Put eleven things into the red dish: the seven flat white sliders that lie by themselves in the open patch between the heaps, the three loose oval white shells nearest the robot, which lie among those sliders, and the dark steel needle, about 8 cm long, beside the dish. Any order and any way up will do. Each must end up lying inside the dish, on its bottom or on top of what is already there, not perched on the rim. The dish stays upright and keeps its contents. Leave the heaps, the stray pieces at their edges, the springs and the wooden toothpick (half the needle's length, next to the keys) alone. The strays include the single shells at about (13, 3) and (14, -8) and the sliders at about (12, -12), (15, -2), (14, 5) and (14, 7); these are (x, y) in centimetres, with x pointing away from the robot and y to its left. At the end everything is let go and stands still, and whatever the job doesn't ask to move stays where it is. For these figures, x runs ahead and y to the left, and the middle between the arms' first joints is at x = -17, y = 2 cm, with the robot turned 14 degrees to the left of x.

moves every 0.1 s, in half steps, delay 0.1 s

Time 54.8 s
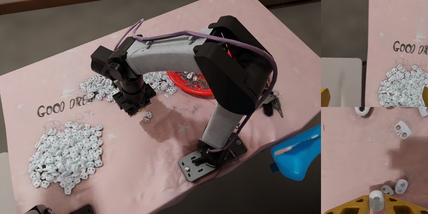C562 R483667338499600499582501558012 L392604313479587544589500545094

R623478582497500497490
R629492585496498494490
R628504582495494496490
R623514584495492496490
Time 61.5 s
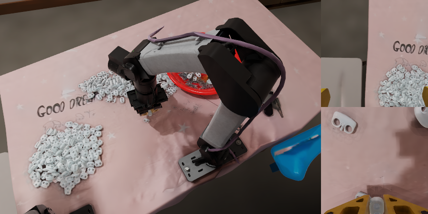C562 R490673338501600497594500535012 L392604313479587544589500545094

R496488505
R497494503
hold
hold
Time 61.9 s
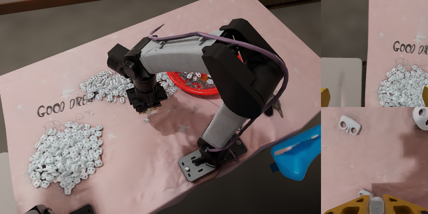C562 R489671339500600498594501535012 L392604313479587544589500545094

hold
hold
R510488517500504500490
R522474536500508500490
R542464573500512500490
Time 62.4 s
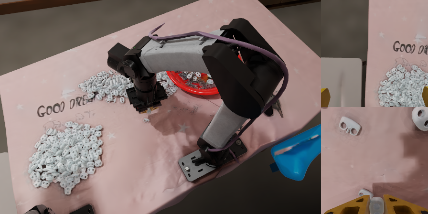C562 R490670340500600498594501534012 L392604313479587544589500545094

R559462595501514498490
R574472615499514497490
R582486623496512494490
R585508624494512493490
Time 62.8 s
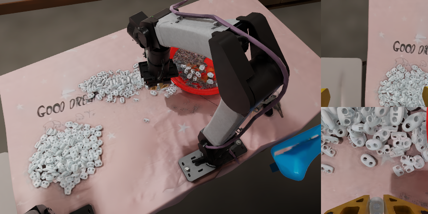C562 R498663358497600501598503520012 L392604313479587544589500545094

R583520625493510495490
R575530613495510496490
R566538605495510496490
R547548577496508498490
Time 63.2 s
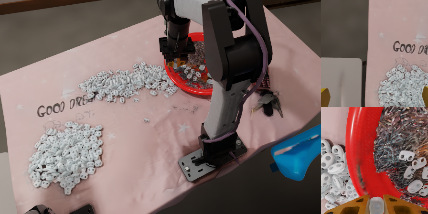C562 R512665379498600499600502509012 L392604313479587544589500545094

R535554561498508499490
R520546535
R509538524
R502524516503500499514
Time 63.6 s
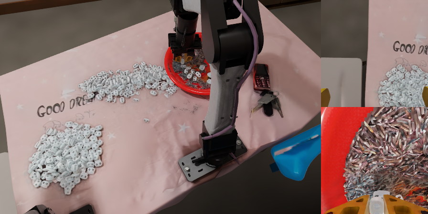C562 R517671387499600497600501504012 L392604313479587544589500545094

R502518512501500498511
R503518508499500497510
R503518503
R503516503
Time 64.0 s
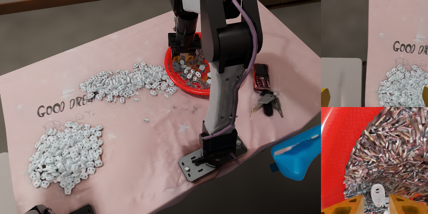C562 R517671388499600498600502504023 L392604313479587544589500545094

R503514503
R494496489498502499500
R485476474500504500500
R468456438500510500508
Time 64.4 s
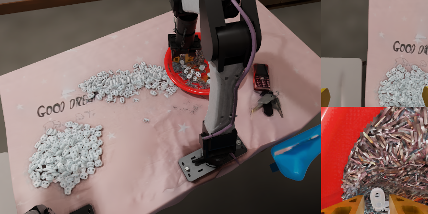C562 R517673388499600497600501504023 L392604313479587544589500545094

R451438407500514500508
R438438373500520500508
R435448358498526499500
R437472350496532498500
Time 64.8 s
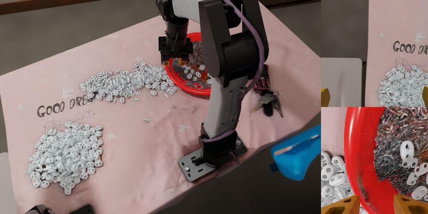C562 R508665376498600500600502502032 L392604313479587544589500545094

R439486349494536498500
R440500352494540498500
R440506356496542498500
R450518374498542499500
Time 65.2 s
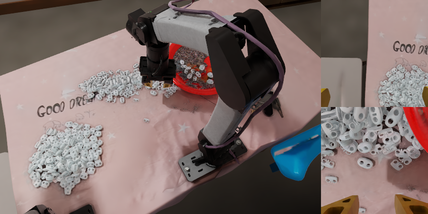C562 R495662353499600499600501494033 L392604313479587544589500545094

R458526392498542499500
R473536427500540500500
R480540452502536501500
R493542475502528501500
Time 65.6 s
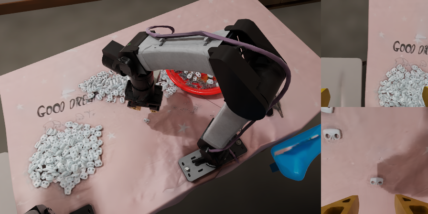C562 R487666336501600498598499482033 L392604313479587544589500545094

R499542487502520501500
R505542493500514500500
R507538494500508500500
R506526496
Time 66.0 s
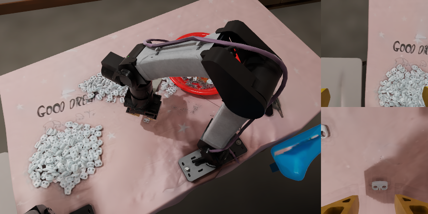C562 R487672334500600498596499474033 L392604313479587544589500545094

R506516496
R507508494
R509508493
R512508492
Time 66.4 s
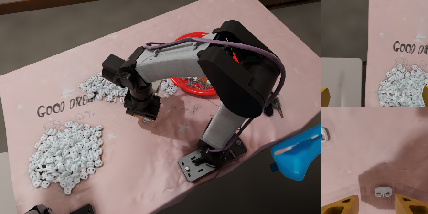C562 R486674335499600499596501473033 L392604313479587544589500545094

R510506491
R506502496
hold
hold
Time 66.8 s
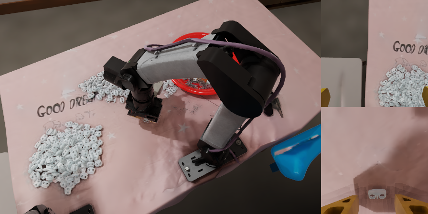C562 R487675334500600498596499472033 L392604313479587544589500545094

hold
R499504497
R497512497
R497516497
R496518498
R498518499
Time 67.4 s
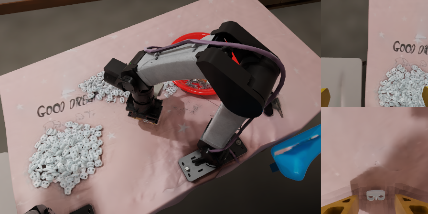C562 R487676333500600498596499472033 L392604313479587544589500545094

R501516498
R500512500500498500476
R500508500500498500476
R503508499501498498486
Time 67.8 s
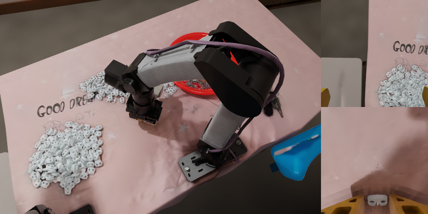C562 R487677333499600499596501472020 L392604313479587544589500545094

R503508497499498497494
R505508498499498497494
R505508498499498497494
R503494497
R503478499
R503462499
R503446499
R495450502
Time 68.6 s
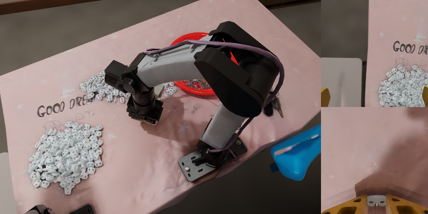C562 R488677333501600497596498472016 L392604313479587544589500545094

R494460504
R497474503
R497478503
R493478506
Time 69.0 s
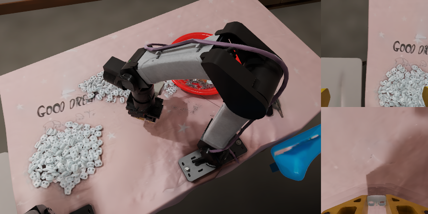C562 R488673332502600497596498472016 L392604313479587544589500545094

R491478507
R491482507
R494488504
R499494502
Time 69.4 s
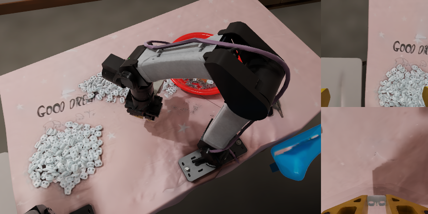C562 R487671333500600498596499472016 L392604313479587544589500545094

hold
hold
hold
hold
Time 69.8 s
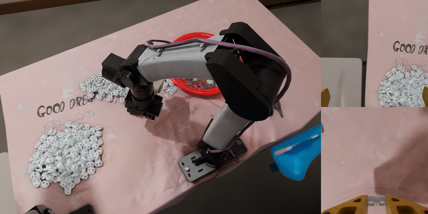C562 R487671333500600498596499472016 L392604313479587544589500545094

R515486515
R531472529502498501490
R566464555502494501490
R591462572500490500490
R617474586497484497490
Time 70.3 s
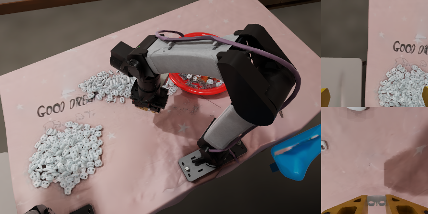C562 R493666339498600499596502471016 L392604313479587544589500545094

R627484590497478497490
R628500591497472497490
R625510594496468498490
R610526587496466498504
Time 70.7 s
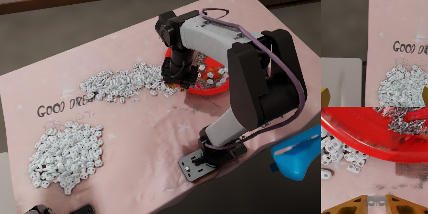C562 R514663355498600500595502470016 L392604313479587544589500545094

R595538583496466498500
R570546565500468500490
R550550556504472502490
R526542540504478502490
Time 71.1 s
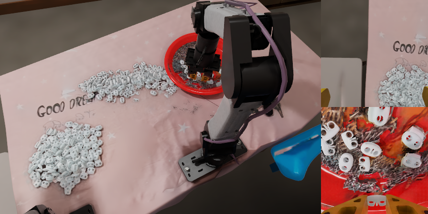C562 R530668367499600496598500479016 L392604313479587544589500545094

R513536530504484502490
R503524519504490502514
R502518512504494502511
R501516507501498503509
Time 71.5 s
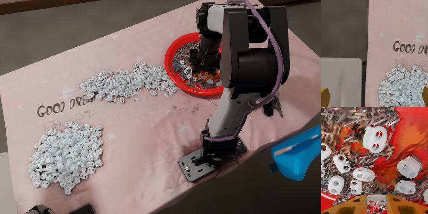C562 R533671370499600498599501487022 L392604313479587544589500545094

R501516503
R500516500
R500516500
R480496491
